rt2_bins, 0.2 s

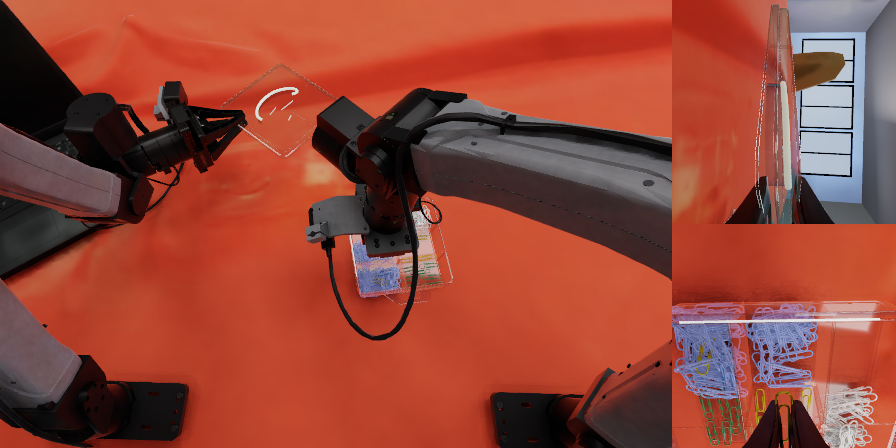R 240 -58 71, 0 -1 -100, 99 15 0, 7. L 422 171 114, 55 -83 -10, 6 -8 100, 14. Camera 50 -4 565, 39 2 -92, 3 -100 -1

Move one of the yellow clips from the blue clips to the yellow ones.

0 130 117 135 128 128 128 245 128 128 128 128 128 128 234
